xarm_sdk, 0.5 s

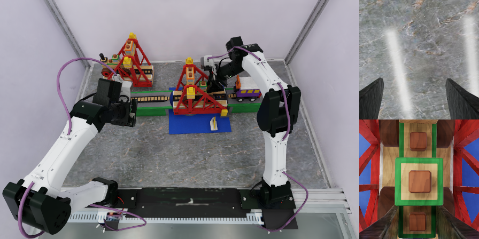R 447 -95 145, -2 77 -64, 100 3 2, 31. L 269 234 181, 56 -10 -82, -18 -98 0, 55. Camera -110 4 850, 49 3 -87, 1 -100 -3
right.set_servo_cartesian([446.7, -95.1, 145.0, 178.6, -50.4, 93.0])
right.set_gripper_position(309)
left.set_servo_cartesian([268.6, 233.8, 180.7, -179.8, -34.7, -10.7])
left.set_gripper_position(544)

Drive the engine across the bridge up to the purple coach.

right.set_servo_cartesian([446.7, -67.1, 142.5, 180.1, -49.6, 91.5])
right.set_gripper_position(169)
left.set_gripper_position(549)
